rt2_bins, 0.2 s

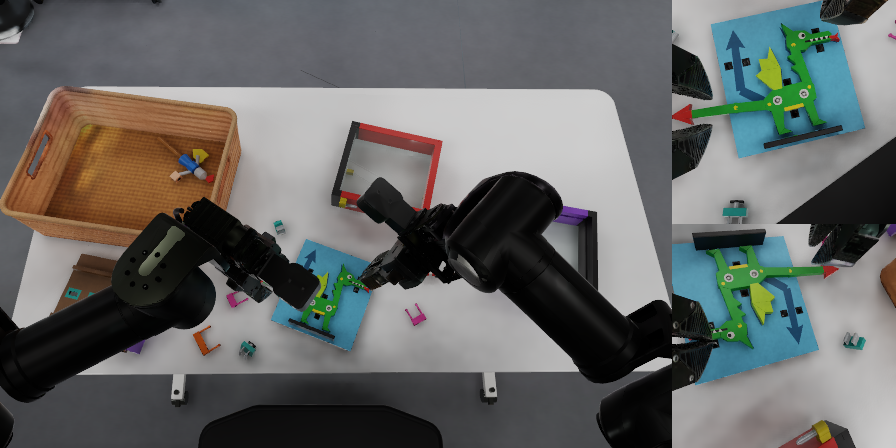R 393 -72 53, 6 41 -91, 82 -55 -19, 0. L 373 92 64, 3 -15 -99, -83 55 -10, 24. Camera 146 -6 872, 39 -1 -92, 2 -100 2

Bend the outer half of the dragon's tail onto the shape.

0 130 130 127 136 137 114 255 132 132 127 141 131 139 190
